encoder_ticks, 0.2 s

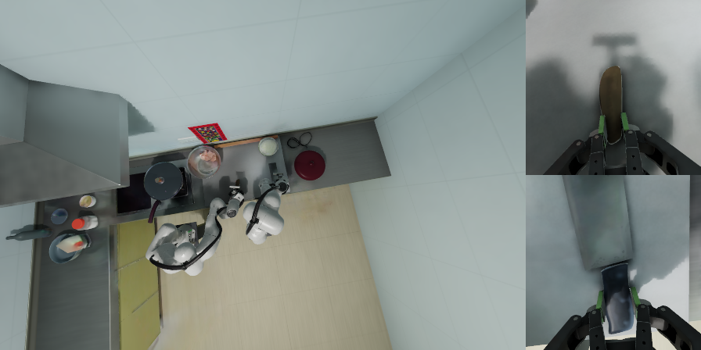R joints 99 -3 -137 -166 24 174 -60, 277 -568 38, 14 -1 -99, -3 -100 0, 41. L joints 54 -51 -127 -129 -17 172 -63, 304 -195 39, 59 -7 -81, -12 -99 0, 25. Camera 146 -413 1507, 17 -3 -99, -17 -99 0
3174,2010,486,161,2326,4030,1364,41,2666,1469,606,583,1857,4001,1334,25

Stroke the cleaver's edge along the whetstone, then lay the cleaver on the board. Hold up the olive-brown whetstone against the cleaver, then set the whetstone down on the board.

3174,2010,486,161,2326,4030,1364,1,2665,1469,606,582,1857,4002,1336,0
